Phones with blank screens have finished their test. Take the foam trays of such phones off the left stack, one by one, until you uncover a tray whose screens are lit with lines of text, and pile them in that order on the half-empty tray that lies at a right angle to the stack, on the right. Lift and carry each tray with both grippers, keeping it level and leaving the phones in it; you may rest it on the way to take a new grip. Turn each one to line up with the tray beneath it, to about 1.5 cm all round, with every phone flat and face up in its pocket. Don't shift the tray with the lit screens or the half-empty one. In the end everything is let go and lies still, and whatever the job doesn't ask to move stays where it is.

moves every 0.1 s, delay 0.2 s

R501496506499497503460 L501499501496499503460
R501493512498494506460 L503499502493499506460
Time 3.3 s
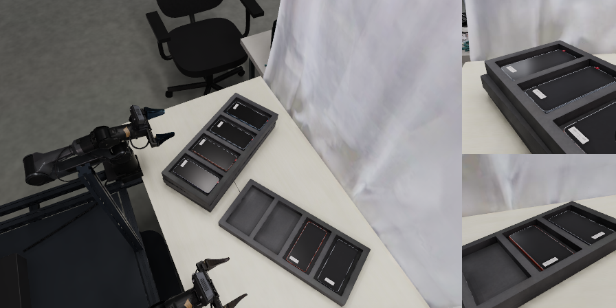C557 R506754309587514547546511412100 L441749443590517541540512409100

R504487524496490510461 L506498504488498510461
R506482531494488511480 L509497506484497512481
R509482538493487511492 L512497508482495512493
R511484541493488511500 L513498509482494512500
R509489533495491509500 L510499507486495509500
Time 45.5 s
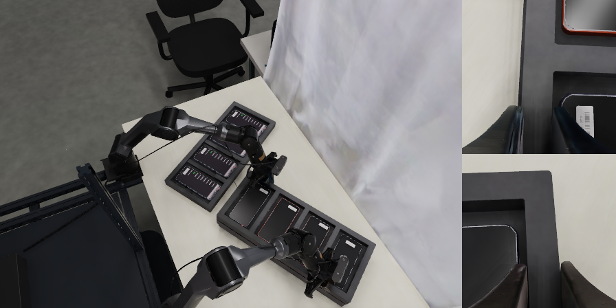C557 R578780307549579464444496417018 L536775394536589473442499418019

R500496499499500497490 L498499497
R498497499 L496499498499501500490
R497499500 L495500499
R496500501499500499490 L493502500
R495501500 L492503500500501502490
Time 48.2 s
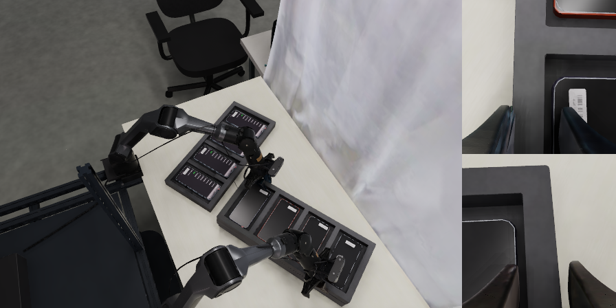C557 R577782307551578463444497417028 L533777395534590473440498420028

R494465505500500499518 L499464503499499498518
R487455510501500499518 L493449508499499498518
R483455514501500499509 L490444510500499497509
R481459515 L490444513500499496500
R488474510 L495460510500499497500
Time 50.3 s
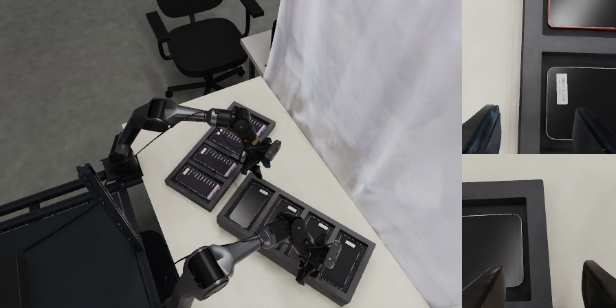C557 R571763312551578464444498417045 L529758398536589472441499419046

hold
hold
hold
hold
hold
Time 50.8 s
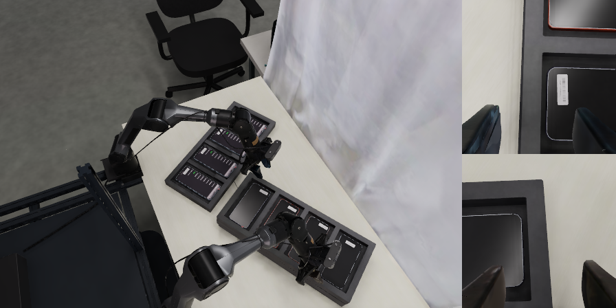C557 R571763312551578464444498417045 L529758398536589472441499419046

hold
hold
hold
hold
hold
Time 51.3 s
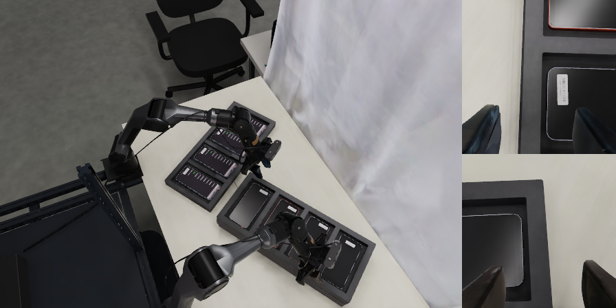C557 R571763312551578464444498417045 L529758398536589472441499419046

hold
hold
hold
hold
hold
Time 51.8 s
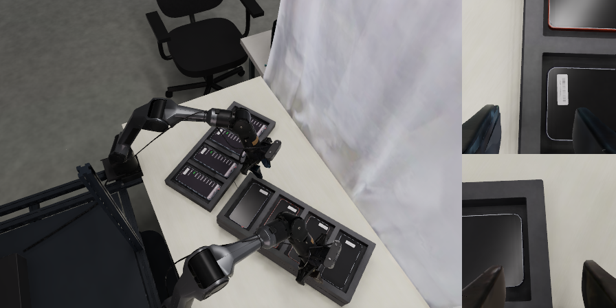C557 R571763312551578464444498417045 L529758398536589472441499419046

done
